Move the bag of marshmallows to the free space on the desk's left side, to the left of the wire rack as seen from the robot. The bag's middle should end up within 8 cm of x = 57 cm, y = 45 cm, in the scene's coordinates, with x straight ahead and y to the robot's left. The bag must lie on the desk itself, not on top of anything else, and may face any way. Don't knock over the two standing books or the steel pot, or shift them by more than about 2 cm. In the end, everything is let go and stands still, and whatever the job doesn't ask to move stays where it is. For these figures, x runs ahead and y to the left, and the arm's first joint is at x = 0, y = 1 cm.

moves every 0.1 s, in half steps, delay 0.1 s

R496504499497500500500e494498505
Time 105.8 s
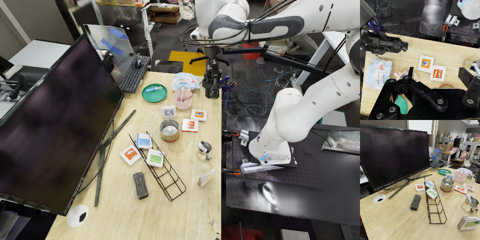C553 R540641427524597507504506400087e629565367

R481516499490502500500e476496517
R460534498481506499500e447492533
R440550501475510497500e414490544
R428560505475514497500e394496544
R423564508476518495500e381504538
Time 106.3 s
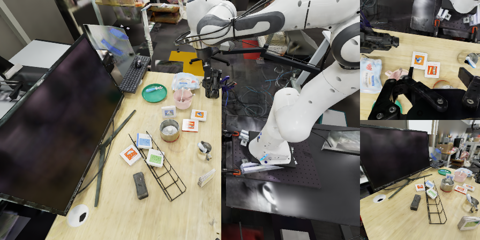C553 R532649426525597492498492400087e617564372

R418566515482520494500e368514526
R410564522487520493500e357526510
R409560528496518495500e360536493
R409544531507518497500e369544472
R403530531514516501500e375552447
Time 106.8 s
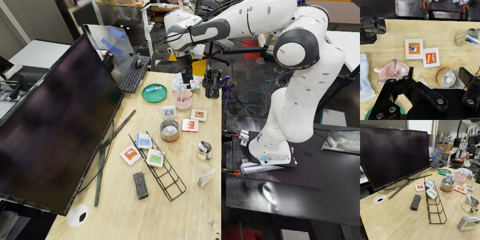C553 R511666431526594477481481404087e585569376

R397522534522512501500e377560438
R409510523522504501500e401560439
R430490511518502506500e442542451
R448482507514500508500e466530461
R470492503508498503500e479520475
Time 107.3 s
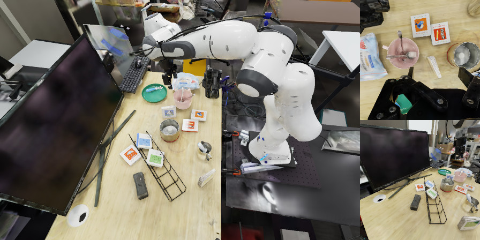C553 R487668436522597493474499403087e562582364

R489500502e488510489
hold
R502496501
hold
hold
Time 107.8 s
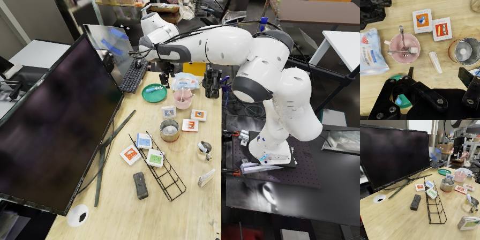C553 R486668436522597494475500403087e559584361

hold
hold
R507512525
R512524548
R515534565
R510534559
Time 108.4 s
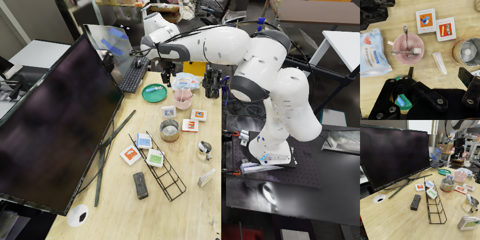C553 R489672444522597494474499403087e557585364

R509528553
R513528554
R516530556501500498500
R515530555
R516532553
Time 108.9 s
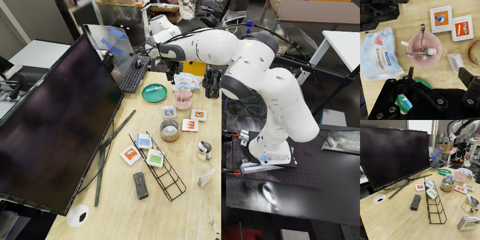C553 R493679457523597494474500403087e553590370

R517532554
R520530554
R519530553498498499500
R521532550
R523534551
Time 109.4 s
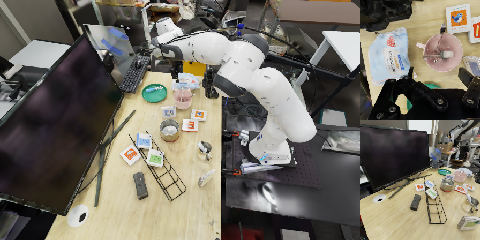C553 R499687470523597494475500403087e549595377

R525532550
R525532550
R527532549501500498500
R528534547
R513522527
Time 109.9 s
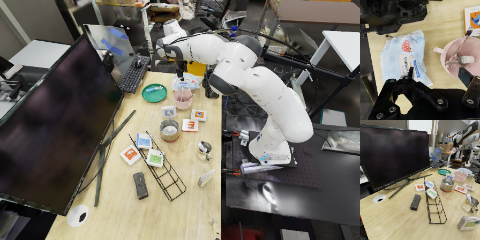C553 R507696484524597494475500403087e547601385

R514518522
R515516523
R523524529
R513518519
R506510512
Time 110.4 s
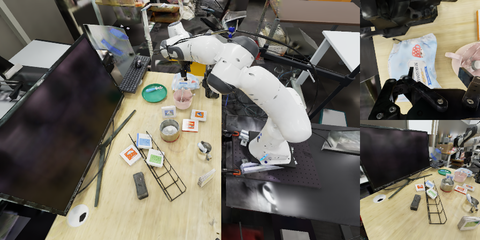C553 R512701490524597493474500403087e546604389

R506508509
R512512514500498497500
R511512513
R506510512
R507508510
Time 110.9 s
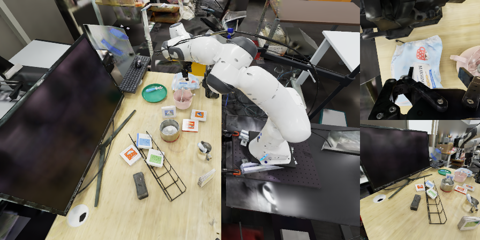C553 R514702492525597493475500403087e546605391

R509510511
R506510509
R501506506
hold
hold
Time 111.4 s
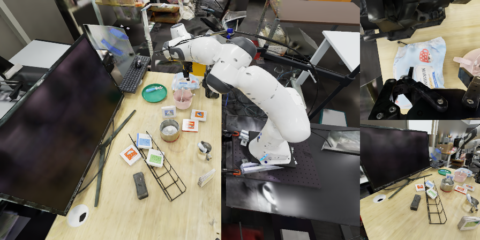C553 R515704493525597493475500403087e546606392

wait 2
R513524507500500503500
R523546509501500506500
R529562508504500508500
R518556506504500508500
R507532500
R504526501501500506500
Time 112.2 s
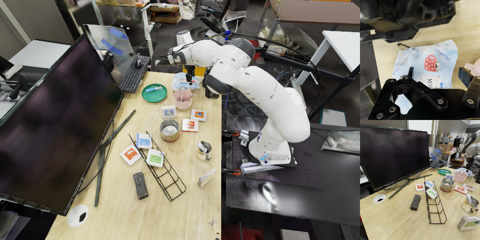C553 R520715495520598495475500403087e546607393

R502526501
R506530499502500504500
R503524500502498504500
R501516498
R502514497500500503460
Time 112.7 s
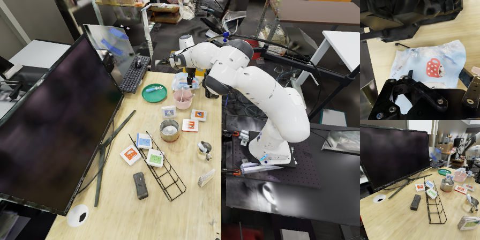C553 R521721496517599496476500403087e545608393

R501514498500500503460
R501516498502500501460
R502514501500500500460
R500510500500500500460
R500504500500500500460
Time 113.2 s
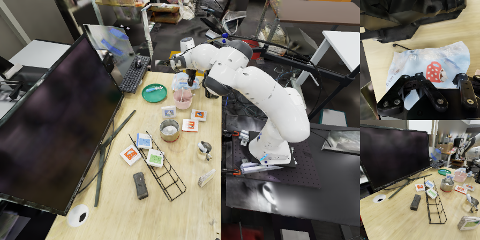C553 R521725495516599497475500403048e545609393

R500500500500500500460
R498500499500500500467
R498500499500500500478
R500500500500500500485
R500500500500500500486
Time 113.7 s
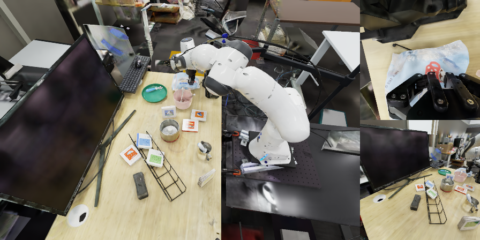C553 R521725495516599496475500403014e545609393

R494478501500500500486
R490456500
R474418501
R463400503
R449398505
R446408506
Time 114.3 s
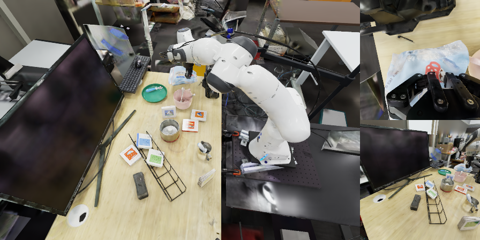C553 R514709496515599497476500403014e547605392

R449410503
R454404499
R459398492
R459398488
R477442494
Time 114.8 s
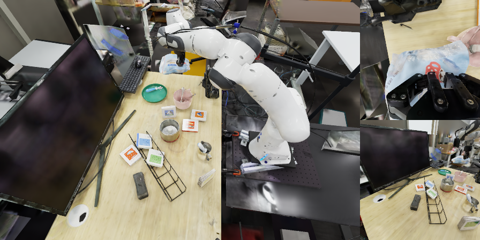C553 R501684495515599497476500403013e549602393

R496484499
R509510504
R502502504
R500494500
R500494500
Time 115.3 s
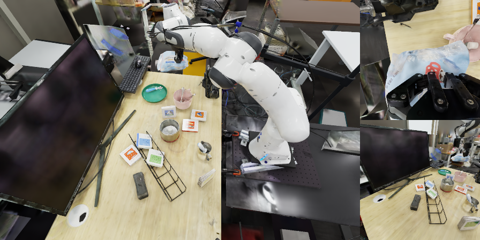C553 R499680495516599496475500403013e549602394

hold
hold
hold
R495502486e502492494
R478508452496504502490e507478483
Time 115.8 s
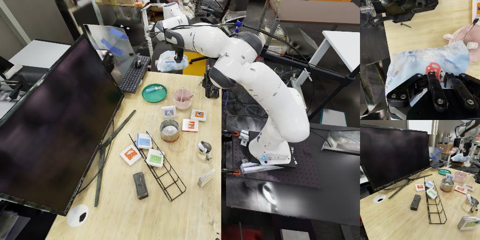C553 R499680494516599496475500403013e551600393

R454516400490508503490e517458466
R436518350489506502490e528442454
R426514306490502500490e541430443
R422504266493498500490e555422434
R434490240497492498490e568420436
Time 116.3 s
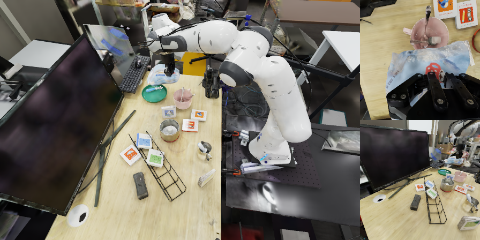C553 R483682457515598487472491404013e557589384

R452476231503488500490e580424440
R476466239508484503490e589432446
R500460264511482505490e589442456
R516462307514484505490e581456467
R519472361513486507490e562470478
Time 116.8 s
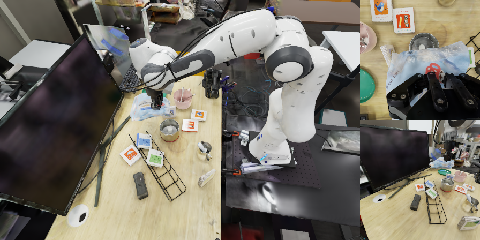C553 R475672384515599495488497401013e577572369

R513486423508492506490e538484488
R506500477e514494498
R501502506
R498502506
hold
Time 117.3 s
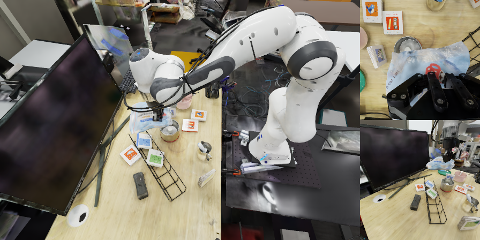C553 R478670375512599499491500400013e584569366

hold
hold
R494506471
R489510443500496500490
R487510426499494502490
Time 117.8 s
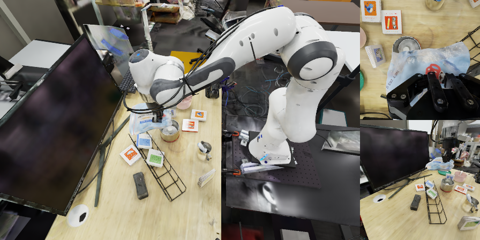C553 R477671371512599499492500400013e583569366

R486508433
R489508440499498502490
R488510435500496500490
R488510432500496500490
R488508435500496500490
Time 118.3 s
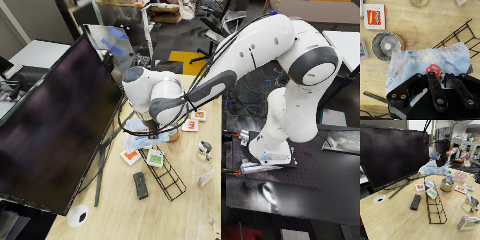C553 R474674353511599500497500400013e580570362

R488508437500496503490
R488510435
R488510435500498500490
R487508436500496500490
R487508436500496500490
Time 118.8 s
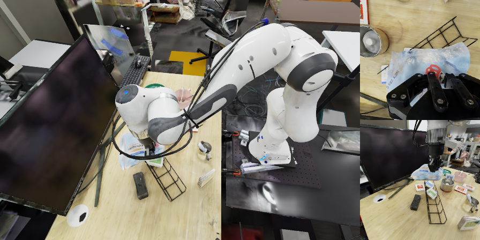C553 R471676334510599500501500400013e576573357

R490508436500496500490
R488508435502496501490
R488508435502496501490
R490508436
R488508437500496500490
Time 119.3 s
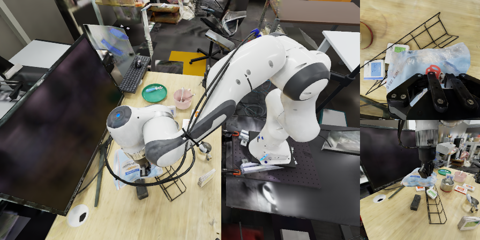C553 R468679316509600500505500400013e571577352

R487508439
R488508435502496501490
R490510436
R490512436500496500490
R487516439500496500490
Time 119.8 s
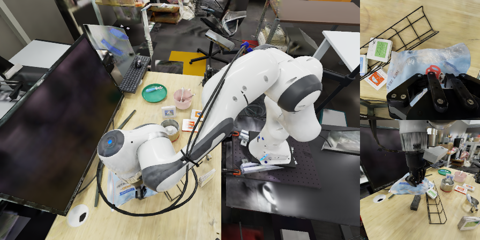C553 R466681301508600501508500400013e566581347

R487518439500496500490
R492526440502496501490
R492530443502496501490
R491538447
R490542449
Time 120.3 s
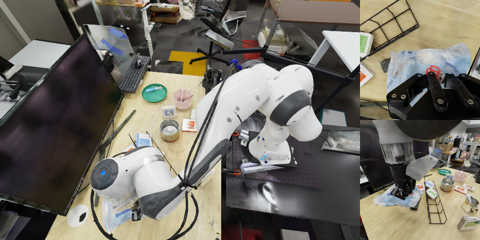C553 R464688285508600501512500401013e560589340

R493548455
R495552459
R496556468
R497560473
R500562480
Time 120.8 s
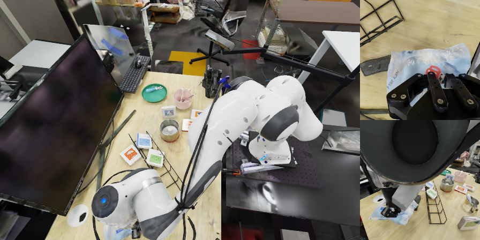C553 R463704274508600501512500401013e554599334

R500562483
R500536490
R499530494
R500530497
R501542498
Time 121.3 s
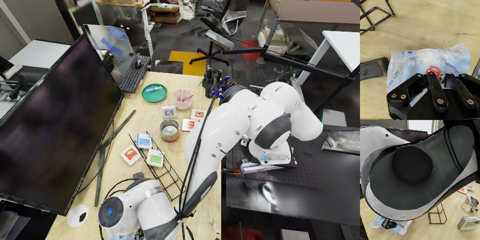C553 R463714271508600501512500401013e552604331

R500530497
R501516498
R501512498
R503518500
R500518500
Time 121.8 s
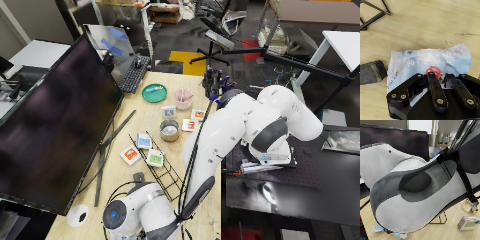C553 R464721271508600501512500401013e551607330

R500512500
R502516501
R502522501
R503524502
R502516504
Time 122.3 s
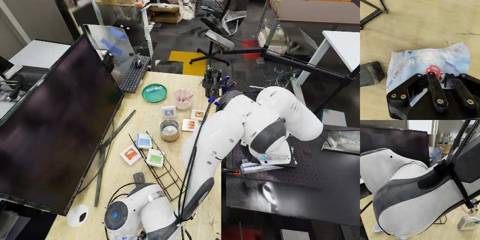C553 R464724271508600501512500401013e550608330

R502508504
R500506503
R500506503
R500506503
R500504503
R500504503
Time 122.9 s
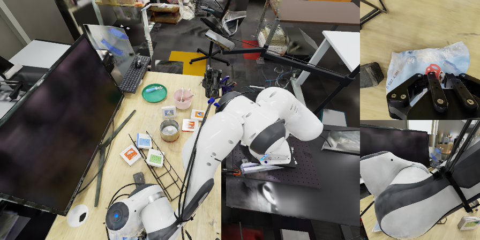C553 R464725271507600501512500401013e550609330

hold
R502502501500500500540
R500500500500500500540
R500492500500500500540
R500480497499500502540
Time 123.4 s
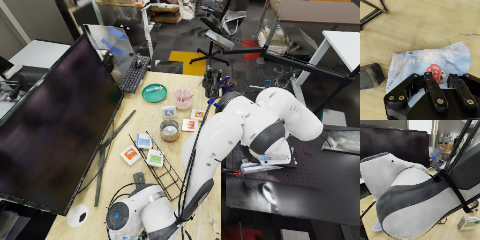C553 R464725271507600501512500401034e550608330

R501452498499500502540
R506432499500500500540
R506414499500498497534
R504414498500498497524
R501428498498500499515
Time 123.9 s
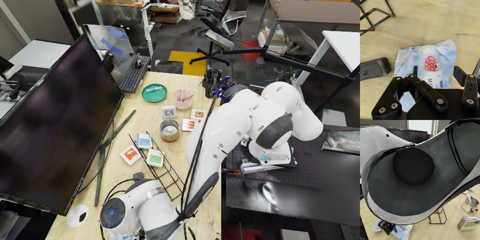C553 R464711271507600501512501401077e553603331

R504442498498500499505
R506470499
R504490498
hold
R502498497
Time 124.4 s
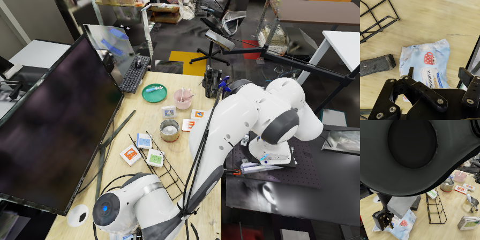C553 R464702271507600502512501401087e555599333

R501496496
R501496496
R501496498
hold
hold
hold
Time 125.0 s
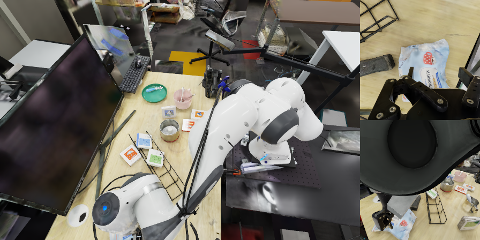C553 R464701271507600501513500401087e555599333

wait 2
R500492517
R499486529
R498482533
R498488523
R500498510
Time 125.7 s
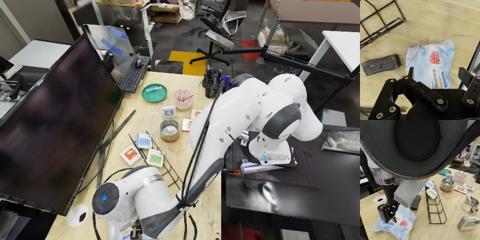C553 R464698276508600501513500401087e556596335

R499498509
R499496512
R498492516
R498494513
R497494510
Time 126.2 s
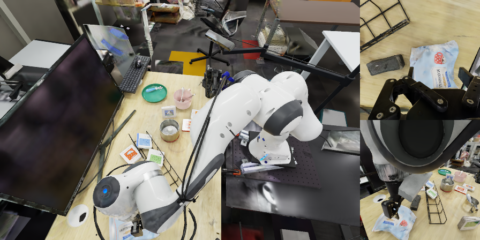C553 R464697280508600501513500401087e557594337

R497496510
R500496507
hold
hold
hold
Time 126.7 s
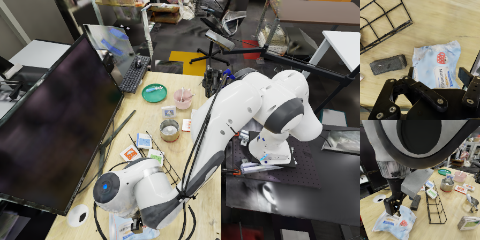C553 R463696281508600501513500401087e557593338

hold
hold
hold
hold
hold
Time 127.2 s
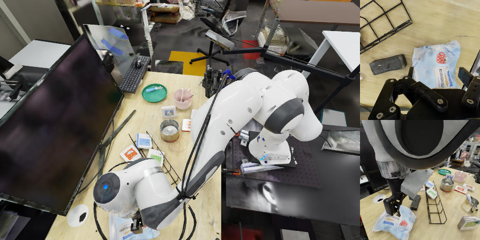C553 R463696281507600501513500401087e557593338

hold
hold
hold
hold
hold
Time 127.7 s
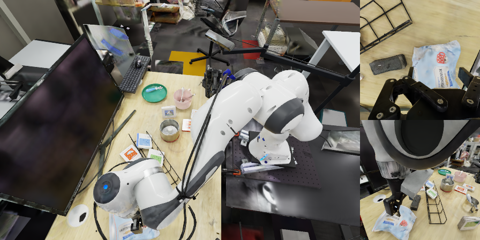C553 R463696281507600501513500401087e557593338

done
